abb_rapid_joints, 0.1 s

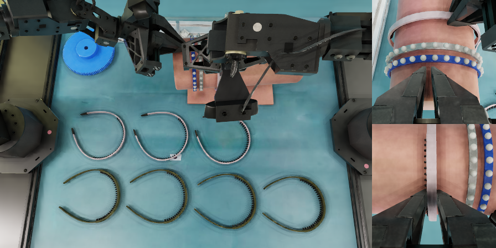R joints -6 12 -5 -21 81 -99, 122 -54 205, 35 1 -94, -7 100 -2, 8. L joints 28 -5 31 110 -23 -98, 152 24 211, 5 -84 -53, -100 -6 -1, 0. Camera -149 2 690, 26 3 -96, 1 -100 -2
T_ROB_R: MoveAbsJ [-6.0,11.5,-4.6,-20.6,81.4,-98.5], vmax, fine, tool0;
T_ROB_R: g_MoveTo 7.8;
T_ROB_L: MoveAbsJ [28.4,-5.2,31.4,110.5,-22.6,-98.2], vmax, fine, tool0;
T_ROB_L: g_MoveTo 0.0;

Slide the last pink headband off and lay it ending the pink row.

T_ROB_R: MoveAbsJ [-7.1,4.6,3.3,-20.6,79.8,-98.9], vmax, fine, tool0;
T_ROB_R: g_MoveTo 0.0;
T_ROB_L: MoveAbsJ [28.4,-4.6,32.1,111.0,-22.6,-98.5], vmax, fine, tool0;
